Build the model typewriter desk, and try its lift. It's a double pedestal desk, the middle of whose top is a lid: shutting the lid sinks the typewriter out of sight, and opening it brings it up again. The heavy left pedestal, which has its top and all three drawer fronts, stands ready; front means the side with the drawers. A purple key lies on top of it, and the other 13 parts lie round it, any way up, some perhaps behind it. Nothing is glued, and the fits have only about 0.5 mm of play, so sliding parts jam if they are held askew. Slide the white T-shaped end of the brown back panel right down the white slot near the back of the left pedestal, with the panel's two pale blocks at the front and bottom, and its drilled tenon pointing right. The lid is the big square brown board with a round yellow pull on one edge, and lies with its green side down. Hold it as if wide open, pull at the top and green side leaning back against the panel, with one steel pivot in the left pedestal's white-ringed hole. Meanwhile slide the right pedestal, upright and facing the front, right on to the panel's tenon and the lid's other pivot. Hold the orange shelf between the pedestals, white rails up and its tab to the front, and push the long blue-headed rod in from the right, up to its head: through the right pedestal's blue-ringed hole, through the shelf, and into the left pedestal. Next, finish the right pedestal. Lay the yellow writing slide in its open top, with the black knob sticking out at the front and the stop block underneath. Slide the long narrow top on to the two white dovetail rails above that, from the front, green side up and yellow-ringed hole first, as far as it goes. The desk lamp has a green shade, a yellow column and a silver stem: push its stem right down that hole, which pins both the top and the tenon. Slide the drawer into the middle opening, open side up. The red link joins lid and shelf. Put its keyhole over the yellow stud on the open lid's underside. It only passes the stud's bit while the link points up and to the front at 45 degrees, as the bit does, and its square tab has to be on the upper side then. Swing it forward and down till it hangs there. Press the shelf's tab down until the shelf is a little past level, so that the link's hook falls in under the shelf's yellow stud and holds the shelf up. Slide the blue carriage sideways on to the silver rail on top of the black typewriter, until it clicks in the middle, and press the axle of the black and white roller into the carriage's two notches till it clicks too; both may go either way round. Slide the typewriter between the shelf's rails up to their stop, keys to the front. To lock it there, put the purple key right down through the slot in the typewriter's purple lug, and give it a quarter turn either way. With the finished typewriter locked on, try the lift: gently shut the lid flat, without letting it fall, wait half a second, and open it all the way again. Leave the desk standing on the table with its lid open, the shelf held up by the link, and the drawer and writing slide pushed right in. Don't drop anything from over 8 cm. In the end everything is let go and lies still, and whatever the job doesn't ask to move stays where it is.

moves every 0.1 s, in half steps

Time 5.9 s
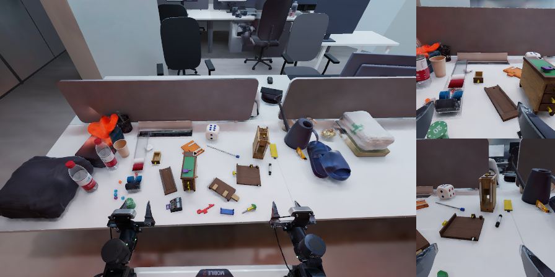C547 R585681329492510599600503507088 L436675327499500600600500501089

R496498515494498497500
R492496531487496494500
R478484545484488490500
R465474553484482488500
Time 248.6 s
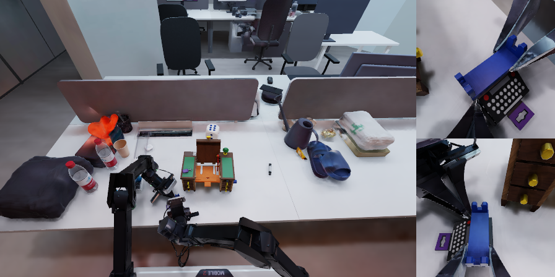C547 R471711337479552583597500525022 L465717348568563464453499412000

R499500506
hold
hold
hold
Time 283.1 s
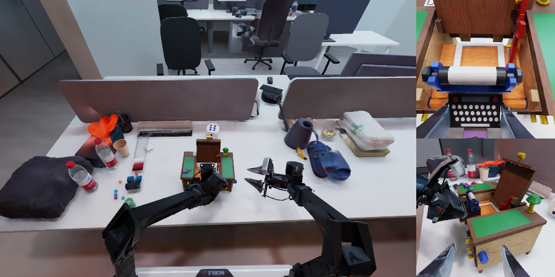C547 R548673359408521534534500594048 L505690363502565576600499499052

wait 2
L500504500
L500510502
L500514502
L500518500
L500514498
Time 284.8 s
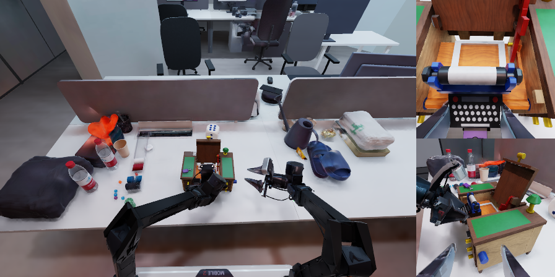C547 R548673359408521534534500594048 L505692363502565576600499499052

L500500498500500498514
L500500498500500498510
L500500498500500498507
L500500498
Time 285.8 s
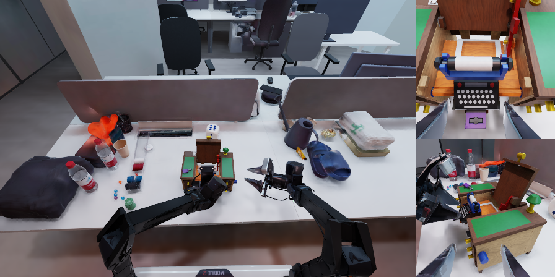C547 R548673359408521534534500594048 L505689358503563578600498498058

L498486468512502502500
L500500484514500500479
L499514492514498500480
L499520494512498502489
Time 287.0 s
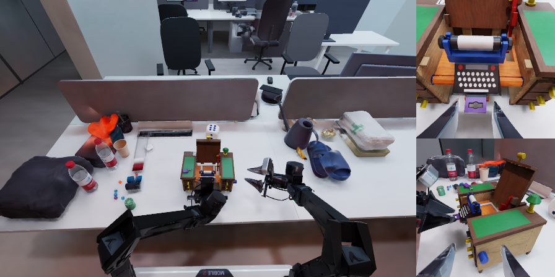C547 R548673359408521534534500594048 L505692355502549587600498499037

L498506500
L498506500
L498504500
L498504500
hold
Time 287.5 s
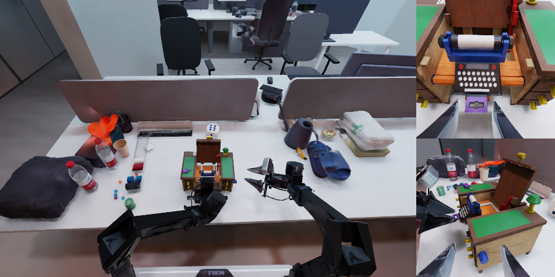C547 R548673359408521534534500594048 L505693355501549587600499499037

hold
hold
hold
L499504510
L499506520
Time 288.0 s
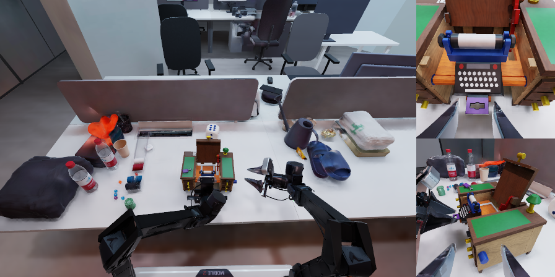C547 R548673359408521534534500594048 L504694356500549587600500500037

L501502524
L507496523
L509496521
L507498523
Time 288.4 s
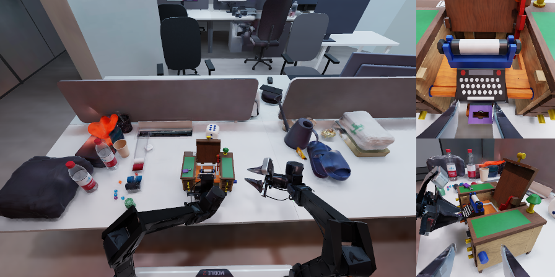C547 R548673359408521534534500594048 L504694360499549587600500501037

L507500521
L507500521
L507502521
L507502521
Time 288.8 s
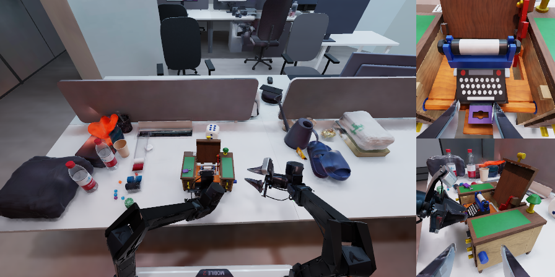C547 R548673359408521534534500594048 L504694364499549587600500501037

L507502521
L507500521
L506500513
L506500511
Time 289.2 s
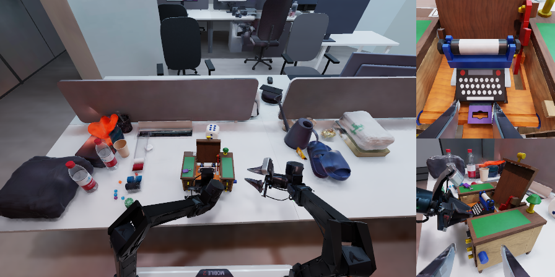C547 R548673359408521534534500594048 L504694367499549587600500501037

L506502513
L506502513
L506502515
L506502517
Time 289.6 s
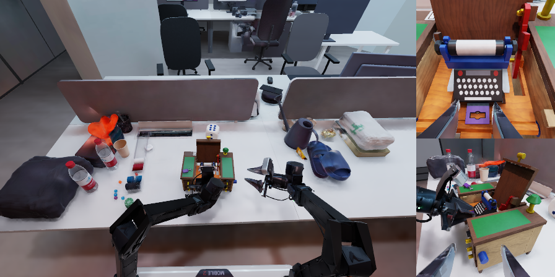C547 R548673359408521534534500594048 L505694369500549587600500500037

L506502515
L503504508
L502504502
L504504501
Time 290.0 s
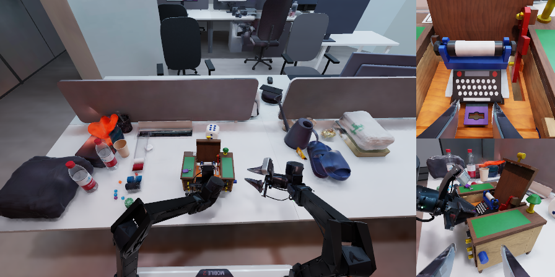C547 R548673359408521534534500594048 L505693370500549587600500500037

L502504502
L502504502
L502504502
L504504501
L502504502
L502504502
L502504502
L502504502
L502504502
L502504502
L501492480
L502482457500500500500
L499474448499498496500
L501468447496498488500
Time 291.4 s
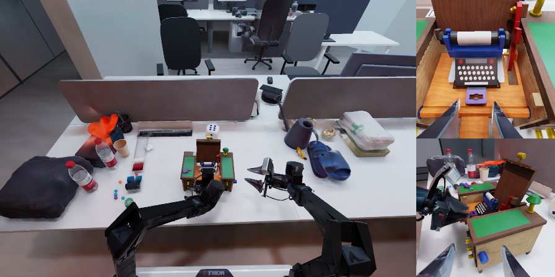C547 R548673359408521534534500594048 L505692365502550586600499498037

L494470458491498477500
L495476464486498470500
L495480464481500464500
L491480467477498463500
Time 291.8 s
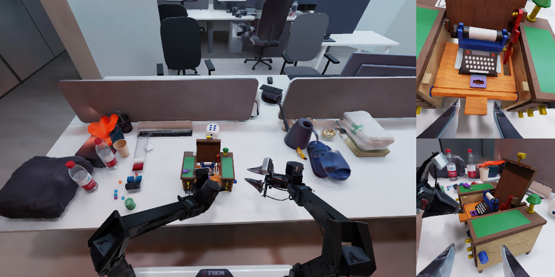C547 R548673359408521534534500594048 L504687358512557581598480500037

L488478469475494463500
L486478472475492463500
L483476476475488465500
L479474481475486465500
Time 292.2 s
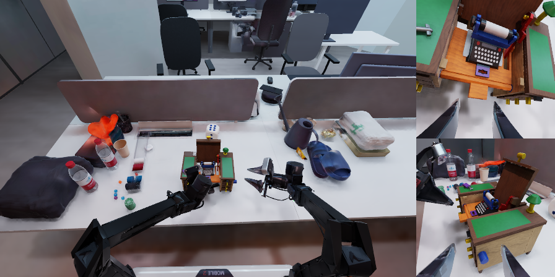C547 R548673359408521534534500594048 L500684354521566572591460510037

L478476485475484465500
L476476487475484467500
L479478491475482467500
L477480493476482469500
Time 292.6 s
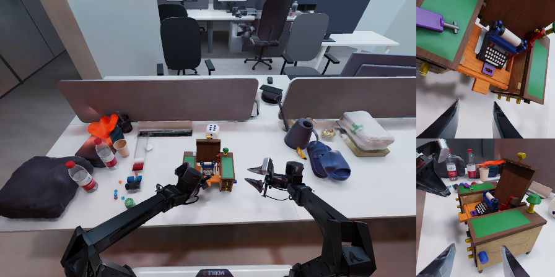C547 R548673359408521534534500594048 L495680353528571564579445527037

L477480495474480469500
L477480495474478469500
L477482497476478469500
L477484497476478471500
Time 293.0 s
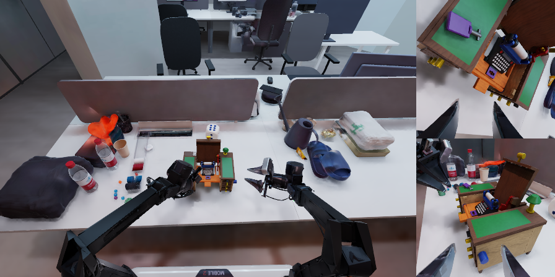C547 R548673359408521534534500594048 L490678354533575557563438546037

L478482499476478471500
L480482501476476471500
L478484501476476471500
L480486503474476471500
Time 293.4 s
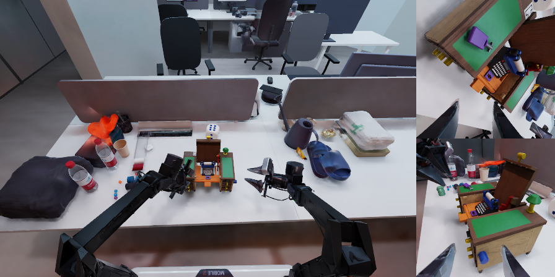C547 R548673359408521534534500594048 L486675355538577552546436561037

L480490503474476471500
L482490502474476471500
L480490505474476471500
L483490506476476471500
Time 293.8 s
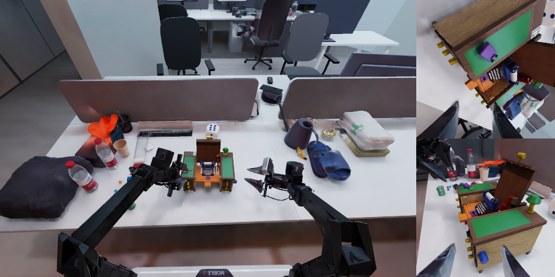C547 R548673359408521534534500594048 L481674357544577547524440577037

L483492506474476473500
L483492506474478473500
L483492506474478471500
L485492506474476471500
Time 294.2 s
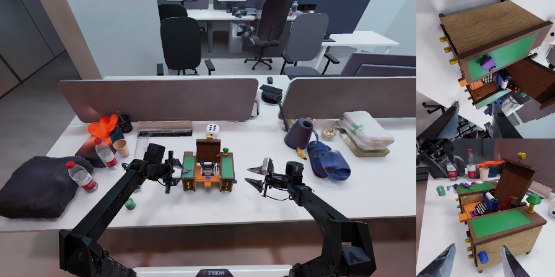C547 R548673359408521534534500594048 L476673360551575542499452588037

L485494508474476471500
L485494510474478469500
L485496510474478469500
L489496510474478469500
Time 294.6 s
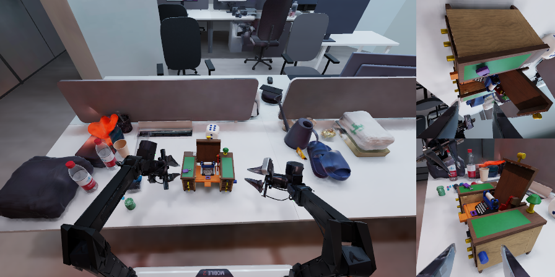C547 R548673359408521534534500594048 L471673363558572539478467592037

L491498511476480471500
L495500511476484473500
L499500508481488478500
L503500504483490480500
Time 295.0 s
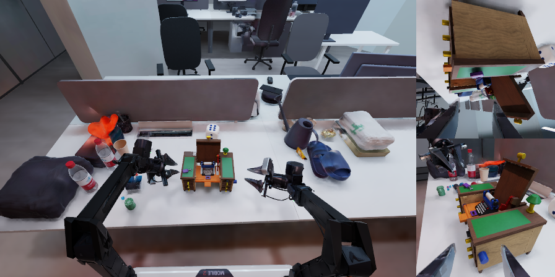C547 R548673359408521534534500594048 L469674365564568537465483592037

L506504503483492480500
L507504505485492482500
L508504503488494484500
L510502501488496486500
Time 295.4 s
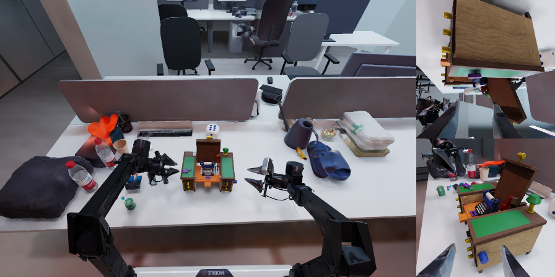C547 R548673359408521534534500594048 L469676367568564535459494591037

L510502499490498489500
L510500497495500495500
L507496495
L507496495
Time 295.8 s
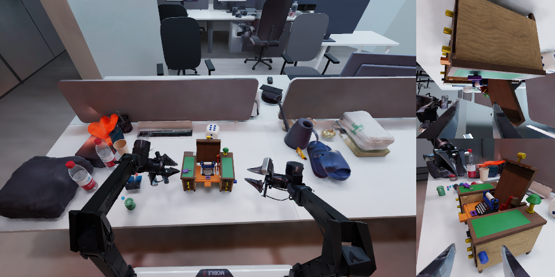C547 R548673359408521534534500594048 L470676367570563534458497591037

L507496495
L507496495
L505496495
L503496495
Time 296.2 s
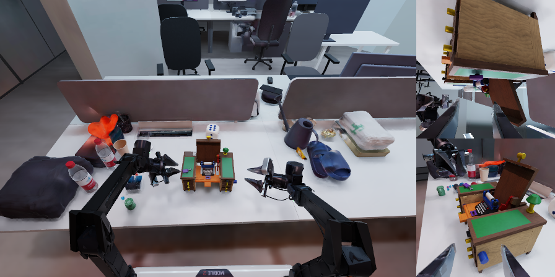C547 R548673359408521534534500594048 L470676367570563534459498591037

L501498496
hold
hold
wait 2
L509514505
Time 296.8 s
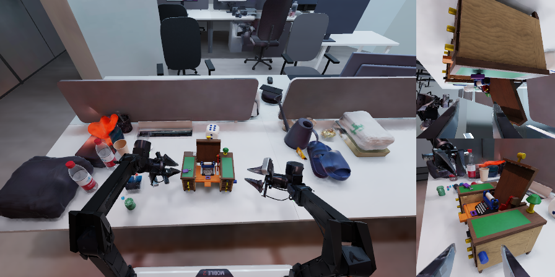C547 R548673359408521534534500594048 L471676366570563533459498591037

L517526508
L516526510
L510526513
L508524513
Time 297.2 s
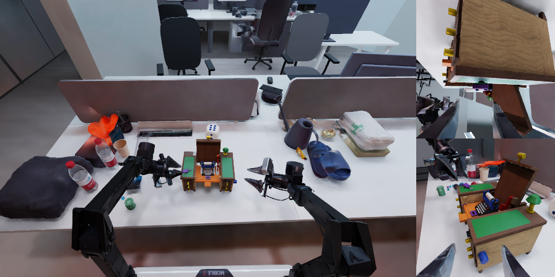C547 R548673359408521534534500594048 L474679366571562533459499591037

L508522513
L506520511
L504518512
L505520509
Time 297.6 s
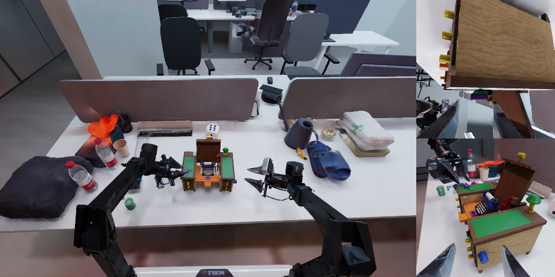C547 R548673359408521534534500594048 L476683367571562533459499591037

L505520509
L503518510
L499512510
L499508508
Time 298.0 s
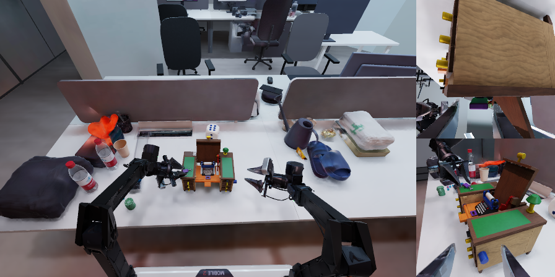C547 R548673359408521534534500594048 L477684368571562533459499591037

L497506506
L497506506
L497506506
L497506506
L497504505
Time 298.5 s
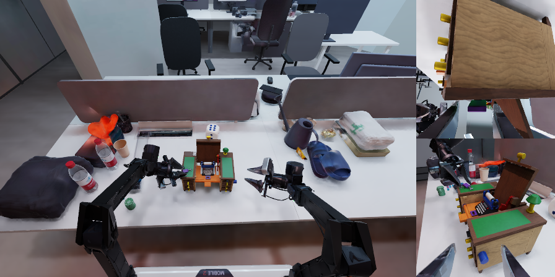C547 R548673359408521534534500594048 L477685368571563533459498591037

hold
hold
hold
L500500500498500498470
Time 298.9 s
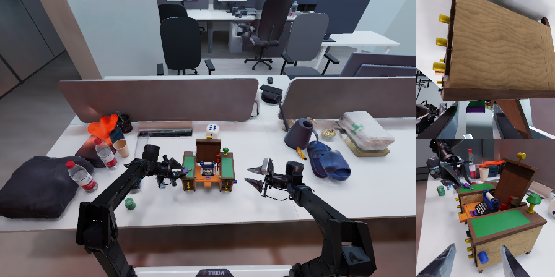C547 R548673359408521534534500594048 L476685369570563533459498591030

L500500500498500498470
L500500500500500500483
L500500498500500500490
L500500498500500500490
L500500500500500500490
L500488498501502504490
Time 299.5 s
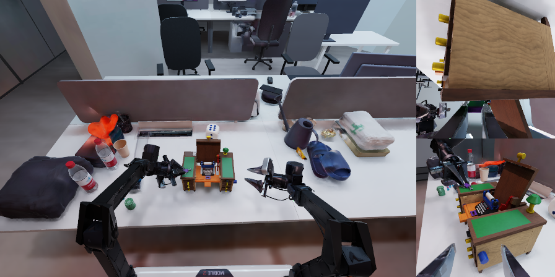C547 R548673359408521534534500594048 L476685369571562533459498591017

L502476498503504506490
L504474497510510515490
L508478497517516522490
L512480496522520527490
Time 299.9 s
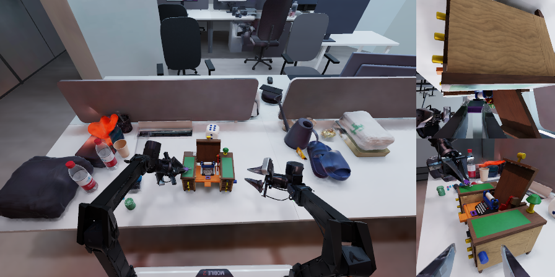C547 R548673359408521534534500594048 L477682369567567533463492593017

L516480496524524529490
L520484495522526529490
L520486497522526529490
L520494497520528530490
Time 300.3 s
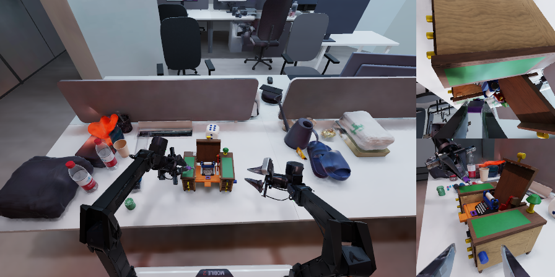C547 R548673359408521534534500594048 L481678369559574533483472594017

L520498497520528532490
L520500497520530532490
L520498499520530530490
L518500500520530530490
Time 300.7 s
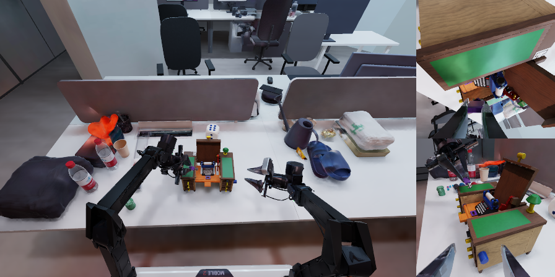C547 R548673359408521534534500594048 L485677369551580532506460591017

L518500500520530530490
L520500499518530530490
L520502499518530530490
L518504500518532532490
